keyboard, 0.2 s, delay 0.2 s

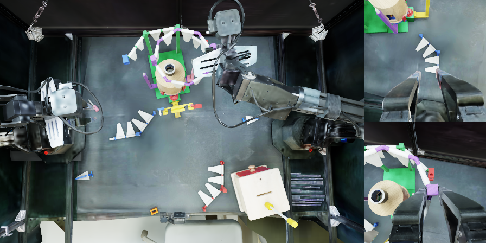R 95 549 247, -15 72 68, 98 -1 22, 14. L -231 558 71, 52 85 10, 21 -2 -98, 21. Camera 857, 2 100 9, 100 -2 0

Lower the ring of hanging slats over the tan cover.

R> a4 f2 s1 x14
